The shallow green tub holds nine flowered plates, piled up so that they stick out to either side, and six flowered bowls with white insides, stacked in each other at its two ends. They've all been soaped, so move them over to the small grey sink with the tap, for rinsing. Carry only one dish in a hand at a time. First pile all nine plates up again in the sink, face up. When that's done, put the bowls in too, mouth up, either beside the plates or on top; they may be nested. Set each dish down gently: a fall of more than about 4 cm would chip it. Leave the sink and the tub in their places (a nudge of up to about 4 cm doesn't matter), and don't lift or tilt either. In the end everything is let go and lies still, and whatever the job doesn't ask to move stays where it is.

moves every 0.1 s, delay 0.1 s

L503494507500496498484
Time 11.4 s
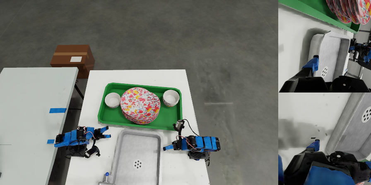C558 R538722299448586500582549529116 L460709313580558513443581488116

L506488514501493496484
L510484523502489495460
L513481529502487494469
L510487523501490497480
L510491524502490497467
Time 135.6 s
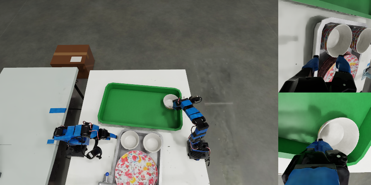C558 R553719363487595527528530409002 L462701306555583501417555497039

R499498501
R499494502
R499490503
R498485505
R498476504
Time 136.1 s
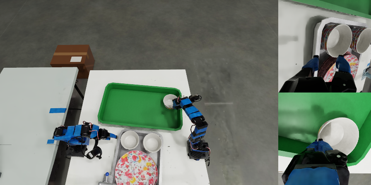C558 R553718363489597522528525407002 L462701306555583501417555497039

R499467503
R499464503503500501499
R499463503503500501499
R499478502
R498491502
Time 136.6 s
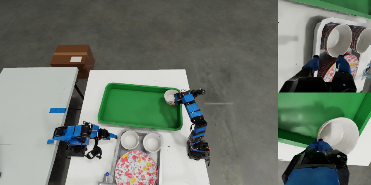C558 R553703363488596524528526408002 L462701306555583501417555497039

R499497501
R499496501
R499496501
R499496501
R500498500
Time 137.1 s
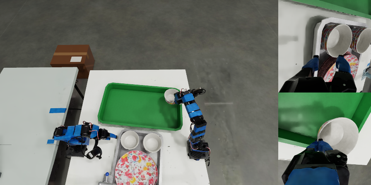C558 R553703364488596524528526408002 L462701306555583501417555497039

hold
hold
R494496491501497501499
R488493482501493501499
R482490475502489501499
R478491471502487501499
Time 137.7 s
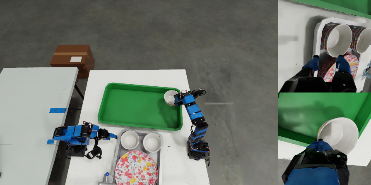C558 R550702357487597521534524409002 L462701306555583501417555497039

R480490474503487502499
R481492473503486502499
R480494470502485501499
R482494473502486502499
R484496472502486501499
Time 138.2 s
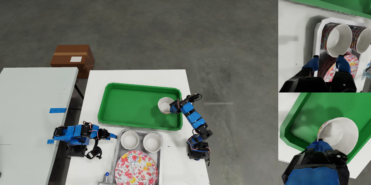C558 R541698344481596521554528421002 L462701306555583501417555497039

R484496468502484502499
R487497475501487501499
R488497475501486501499
R487498469501483501499
R490499476501487501499
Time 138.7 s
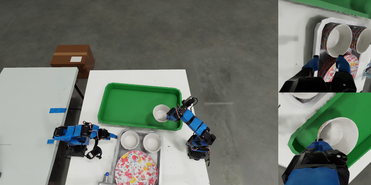C558 R535697330474595517572531438002 L462701306555583501417555497039

R491498476501487501499
R490498470500484501499
R489498464500480501499
R490498465500480501499
R489499466500480500499
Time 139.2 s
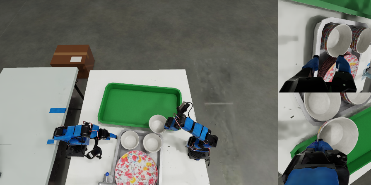C558 R530696316469595510586532460002 L462701306555583501417555497039

R489499466499480499499
R489501471499483498499
R489502477499486498499
R491507483500490498499
R493509488500493499499
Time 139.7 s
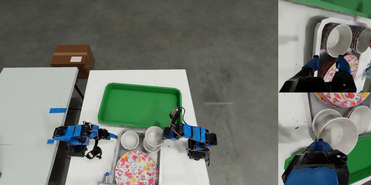C558 R525696304469595501594531483002 L462701306555583501417555497039

R496516494500497499499
R498521497
R500525498
R500526498
R500521498
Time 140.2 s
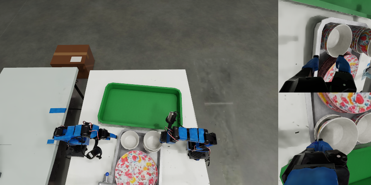C558 R524707303472596500595528485002 L462701306555583501417555497039

R500517499
R500514499
R501512498
R502507498500499500517
R503504498500499500517
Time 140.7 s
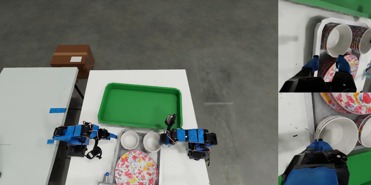C558 R524712303469595501594530486004 L462701306555583501417555497039

R505489498500499503522
R507474498500500505512
R508474497501498509515
R509481497502497513510
R510491498502497510511
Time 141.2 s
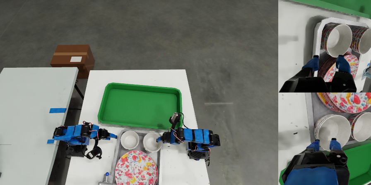C558 R527702303456590502589544486033 L462701306555583501417555497039

R509497498501498506507
R507499498501498504500
R507499498501498504500
R508499498501498504500
R507500498501498503500
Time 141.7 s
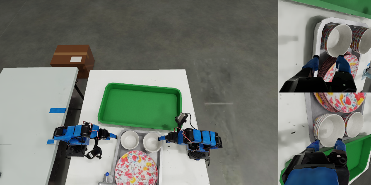C558 R530699302446584503583554488040 L462701306555583501417555497039

R503501498
R502503499
R501503499
R501503499
R501503499
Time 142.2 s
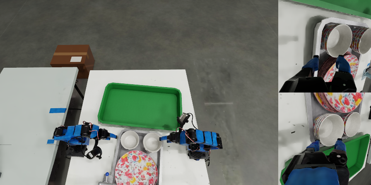C558 R531699302444583503582556489040 L462701306555583501417555497039

R501503499
hold
hold
hold
hold
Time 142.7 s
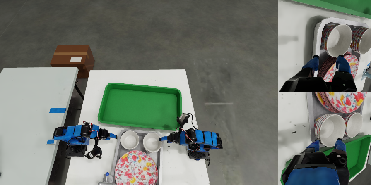C558 R531700302445584503583555489040 L462701306555583501417555497039

hold
hold
hold
hold
hold
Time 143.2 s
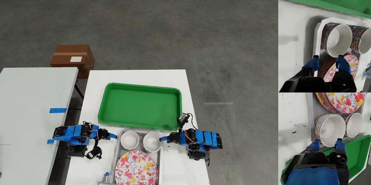C558 R531700302445584503583555489040 L462701306555583501417555497039

hold
hold
hold
hold
hold
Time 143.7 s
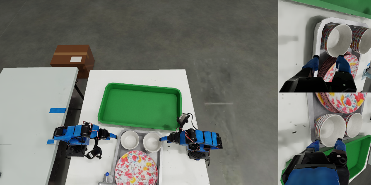C558 R531700302445584503583555489040 L462701306555583501417555497039

done
